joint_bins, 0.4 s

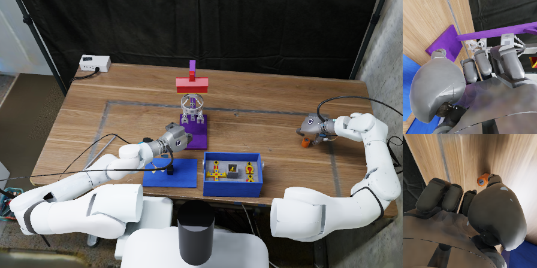R joints -19 -64 -37 -68 -82 57 -14, 576 -400 70, 13 -12 -98, -68 -74 0, 44, tips 7 -133 240, 12 -191 244, 17 -136 140, 37 -141 133, 51 -143 120. L joints 61 69 27 -127 105 -7 0, 487 143 128, 78 13 -60, 38 -87 30, 47, tips -42 135 239, -40 192 240, -8 145 143, 13 145 141, 30 153 122. Camera -339 -14 1292, 59 5 -81, 9 -100 1

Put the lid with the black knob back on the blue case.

128 128 128 128 128 128 128 124 128 128 128 128 128 128 128 128 128 128 128 128 128 128 128 156 128 103 126 75 139 123 135 128 128 128 128 128 128 128 128 128 128 128 128 128 128 128
